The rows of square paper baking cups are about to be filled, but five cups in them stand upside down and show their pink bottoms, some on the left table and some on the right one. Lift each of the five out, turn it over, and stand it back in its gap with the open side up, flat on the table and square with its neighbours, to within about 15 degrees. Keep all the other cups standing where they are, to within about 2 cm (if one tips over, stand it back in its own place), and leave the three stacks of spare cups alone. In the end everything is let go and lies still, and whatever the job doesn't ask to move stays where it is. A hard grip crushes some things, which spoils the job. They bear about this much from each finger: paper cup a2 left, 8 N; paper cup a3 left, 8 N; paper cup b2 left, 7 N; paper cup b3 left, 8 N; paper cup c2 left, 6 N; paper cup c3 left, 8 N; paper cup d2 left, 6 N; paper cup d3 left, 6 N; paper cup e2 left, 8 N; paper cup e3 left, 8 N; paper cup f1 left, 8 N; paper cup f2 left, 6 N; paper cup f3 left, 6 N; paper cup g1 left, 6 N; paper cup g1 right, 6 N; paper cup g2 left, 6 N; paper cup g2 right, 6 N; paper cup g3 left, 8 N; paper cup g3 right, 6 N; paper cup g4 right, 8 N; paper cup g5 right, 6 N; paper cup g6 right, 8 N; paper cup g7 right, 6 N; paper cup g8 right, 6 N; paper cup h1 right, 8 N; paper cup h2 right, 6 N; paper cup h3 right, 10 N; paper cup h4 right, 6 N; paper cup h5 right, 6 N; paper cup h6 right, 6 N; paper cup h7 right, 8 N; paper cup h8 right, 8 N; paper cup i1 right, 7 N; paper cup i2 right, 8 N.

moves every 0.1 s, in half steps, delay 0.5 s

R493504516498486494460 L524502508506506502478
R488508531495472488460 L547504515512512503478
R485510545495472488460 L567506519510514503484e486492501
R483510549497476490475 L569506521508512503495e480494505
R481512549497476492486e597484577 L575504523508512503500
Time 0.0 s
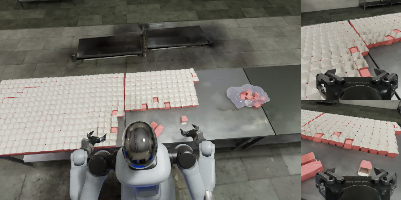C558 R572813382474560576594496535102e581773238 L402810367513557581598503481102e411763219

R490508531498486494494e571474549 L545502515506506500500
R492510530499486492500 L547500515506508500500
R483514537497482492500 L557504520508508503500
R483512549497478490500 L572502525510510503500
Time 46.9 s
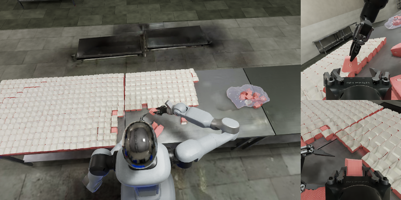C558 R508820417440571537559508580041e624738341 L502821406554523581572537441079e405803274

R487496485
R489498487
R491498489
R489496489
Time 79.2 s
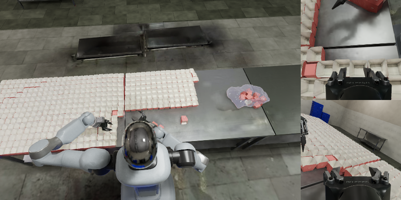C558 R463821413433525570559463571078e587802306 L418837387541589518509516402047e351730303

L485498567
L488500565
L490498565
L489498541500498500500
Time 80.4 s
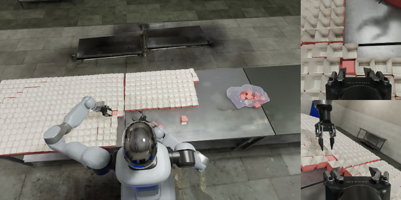C558 R463821413433525570559463571078e587802306 L413836420541589519511515402048e358739326

L501502512
L499504512
L499502508
hold
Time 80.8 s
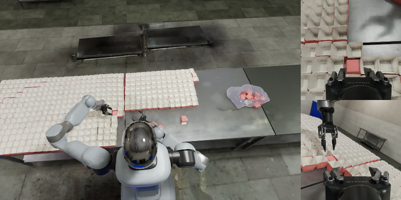C558 R463821413433525570559463571078e587802306 L412837424541589519511516402048e360740329

hold
hold
hold
L512510503
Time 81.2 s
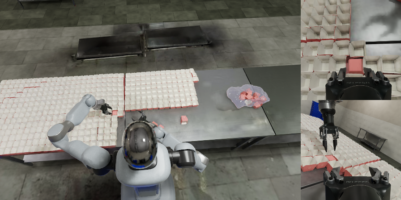C558 R463821413433525570559463571078e587802306 L412838425541589519512515402048e361742330

L522520503
L520528503
L510532501
L504534502
L500534504
L498524504
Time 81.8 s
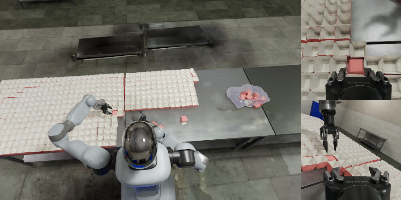C558 R463821413433525570559463571078e587802306 L413839426541589519512516402048e361742331

L496514502
L498506502502500500491
L498502502502500500491
L498502500500500502493
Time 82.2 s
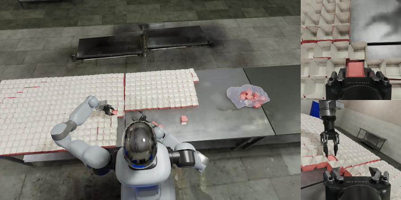C558 R463821413433525570559463571078e587802306 L416846427542589519512515402048e363745333

hold
hold
hold
L500490498
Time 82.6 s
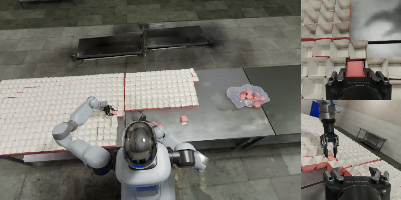C558 R463821413433525570559463571078e587802306 L416848427542589520512516402042e364746334

L500482498500502500500
L498466498500504500500
L496454498
L498438502502502500500
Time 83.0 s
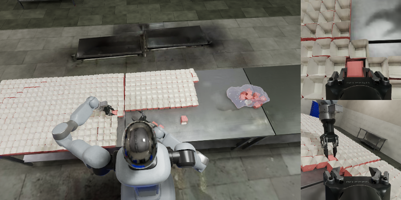C558 R463821413433525570559463571078e587802306 L416848427541589520512516402042e364746333

L500432500
L520430501501488490500e488498475
L538434501499474482500e486506467
L557452494498468478500
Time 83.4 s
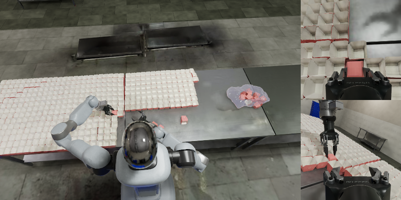C558 R463821413433525570559463571078e587802306 L415842426541589518510515402042e362744332

L567464493497468480500
L547482491499484488500
L549484491499484488500
L559480494497472482500
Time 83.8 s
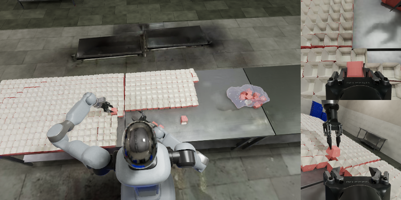C558 R463821413433525570559463571078e587802306 L418829426545587522520514403042e360742328

L547486489499482488500
L547490487499482488500
L559486490499472482500
L547492485499484488500
